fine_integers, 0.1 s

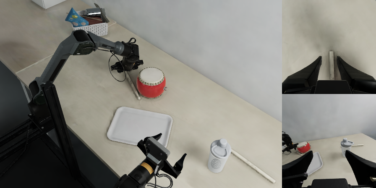R 178 -277 217, 97 15 -17, 12 -98 -19, 100. L 451 288 35, 15 48 -87, 92 -38 -5, 47. Camera -298 -652 1077, 47 52 -71, 74 -68 0
17833,-27708,21740,-22479,453,-18650,10000,45134,28774,3465,-23031,-15136,-5772,4653

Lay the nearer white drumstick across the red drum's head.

17834,-27708,21744,-22479,452,-18652,10000,45526,28623,2668,-23211,-15175,-5914,4570
